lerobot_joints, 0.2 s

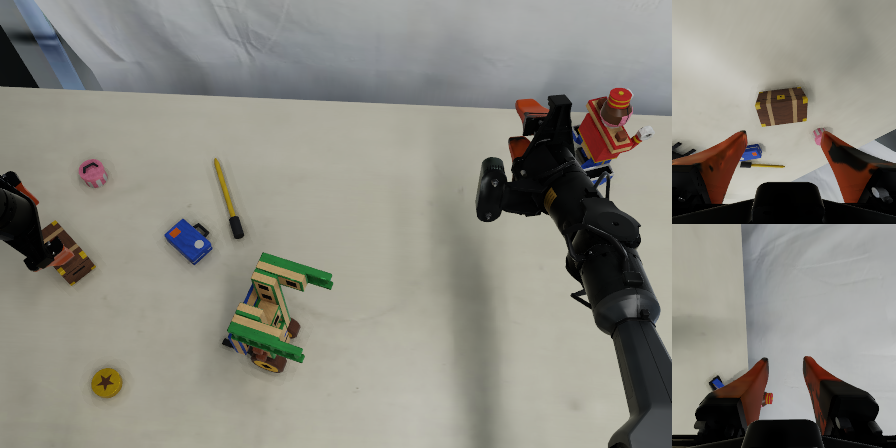R joints -8 94 -65 -84 -13 -6, 487 -255 297, 91 20 -35, 36 1 93, 47. L joints 19 115 -84 -16 58 -100, 406 409 108, 23 -14 -96, 76 64 8, 99. Camera -17 -42 989, 46 2 -89, 4 -100 0
{"right_j1.pos": -8.1, "right_j2.pos": 94.1, "right_j3.pos": -65.2, "right_j4.pos": -83.9, "right_j5.pos": -13.1, "right_j6.pos": -6.1, "right_grip.pos": 47, "left_j1.pos": 18.9, "left_j2.pos": 114.6, "left_j3.pos": -84.3, "left_j4.pos": -15.9, "left_j5.pos": 58.4, "left_j6.pos": -99.9, "left_grip.pos": 99}

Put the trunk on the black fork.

{"right_j1.pos": -8.1, "right_j2.pos": 94.1, "right_j3.pos": -65.2, "right_j4.pos": -83.9, "right_j5.pos": -13.1, "right_j6.pos": -6.1, "right_grip.pos": 46, "left_j1.pos": 21.1, "left_j2.pos": 116.9, "left_j3.pos": -83.9, "left_j4.pos": -16.8, "left_j5.pos": 58.7, "left_j6.pos": -102.0, "left_grip.pos": 100}
